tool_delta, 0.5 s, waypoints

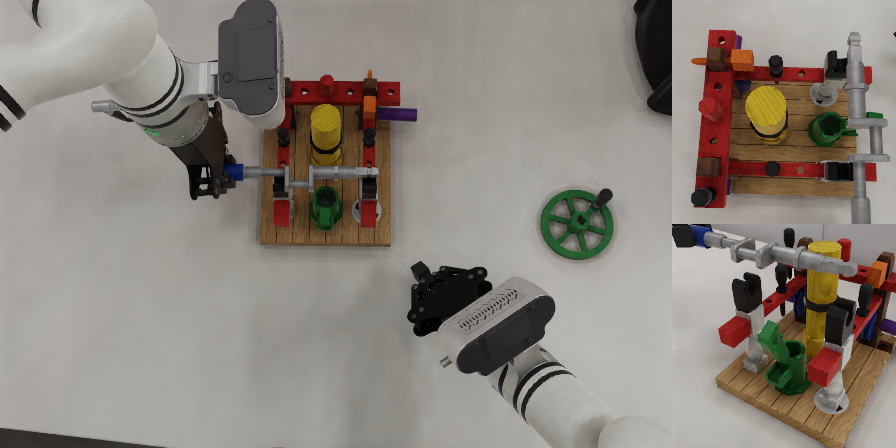R 90 959 222, -44 62 65, 83 0 55, 0. L -109 861 301, 17 99 -1, 1 -1 -100, 15. Camera 1018, 0 96 28, 100 0 0

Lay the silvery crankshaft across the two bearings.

R500500500500500500500 L503496521500500502485
